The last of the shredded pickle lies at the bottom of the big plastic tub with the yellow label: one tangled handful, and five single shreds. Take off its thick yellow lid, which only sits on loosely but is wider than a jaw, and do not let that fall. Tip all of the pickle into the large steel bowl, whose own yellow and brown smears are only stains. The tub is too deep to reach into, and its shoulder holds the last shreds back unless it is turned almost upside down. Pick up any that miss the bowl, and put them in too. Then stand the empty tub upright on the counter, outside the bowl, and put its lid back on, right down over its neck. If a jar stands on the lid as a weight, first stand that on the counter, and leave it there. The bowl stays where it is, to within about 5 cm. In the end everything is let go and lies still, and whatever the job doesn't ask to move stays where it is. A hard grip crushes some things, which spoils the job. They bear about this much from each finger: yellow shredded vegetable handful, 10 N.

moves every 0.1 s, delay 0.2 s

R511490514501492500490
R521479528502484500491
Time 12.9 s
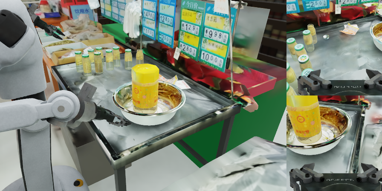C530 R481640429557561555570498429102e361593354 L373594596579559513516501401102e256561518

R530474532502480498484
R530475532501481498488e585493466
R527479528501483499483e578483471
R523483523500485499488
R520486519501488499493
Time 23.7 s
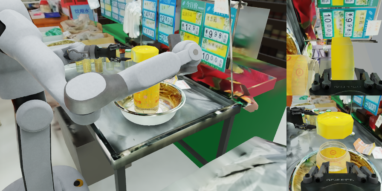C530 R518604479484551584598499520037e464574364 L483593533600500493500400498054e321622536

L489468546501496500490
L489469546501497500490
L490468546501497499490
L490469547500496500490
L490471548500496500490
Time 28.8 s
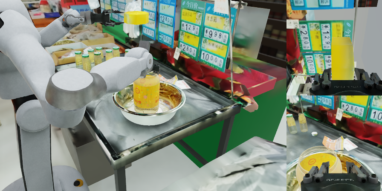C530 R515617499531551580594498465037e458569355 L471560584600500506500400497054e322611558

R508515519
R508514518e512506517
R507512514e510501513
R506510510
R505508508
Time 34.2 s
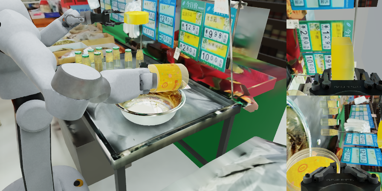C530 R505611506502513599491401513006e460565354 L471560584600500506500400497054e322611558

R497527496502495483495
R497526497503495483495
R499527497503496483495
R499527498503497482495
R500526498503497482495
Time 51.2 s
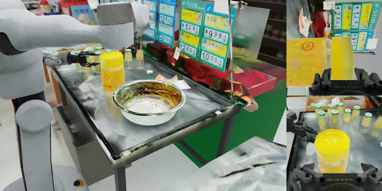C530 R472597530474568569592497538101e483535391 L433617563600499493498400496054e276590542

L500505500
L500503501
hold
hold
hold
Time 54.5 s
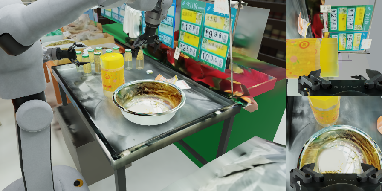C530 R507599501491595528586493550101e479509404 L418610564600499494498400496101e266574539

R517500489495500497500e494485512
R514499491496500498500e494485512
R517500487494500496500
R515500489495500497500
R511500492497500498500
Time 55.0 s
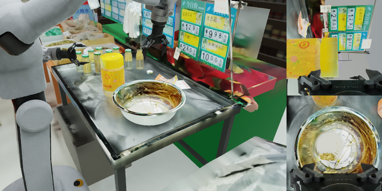C530 R517599494498598517585493552101e477503410 L418610564600499494498400496101e266574539

R510500493497500498500
R507500494497500498500e495490509
R506499496e494489510
R508498495498500498500
R508499495
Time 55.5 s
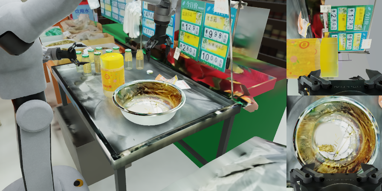C530 R521599491500599513584493553101e476501413 L418610564600499494498400496101e266574539

R506500496498499499500
R505500496
R503500498
R502500498e497495504
Re497495504
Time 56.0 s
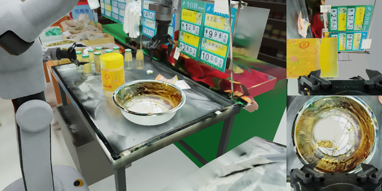C530 R523598489502599510584493554101e475499415 L418610564600499494498400496101e266574539

R503499499
R502499500
hold
hold
hold
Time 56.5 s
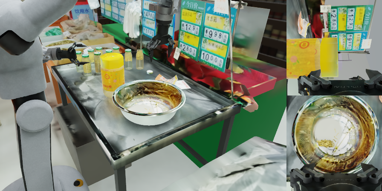C530 R523598489502599510584493554101e474498416 L418610564600499494498400496101e266574539

hold
hold
hold
hold
hold
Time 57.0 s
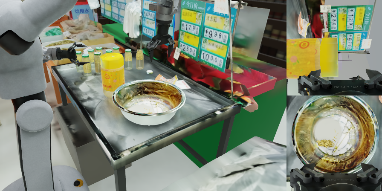C530 R523598489502599510584493554101e474498416 L418610564600499494498400496101e266574539

hold
hold
hold
hold
hold
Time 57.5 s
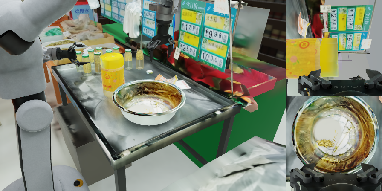C530 R523598489502599510584493554101e474498416 L418610564600499494498400496101e266574539

done
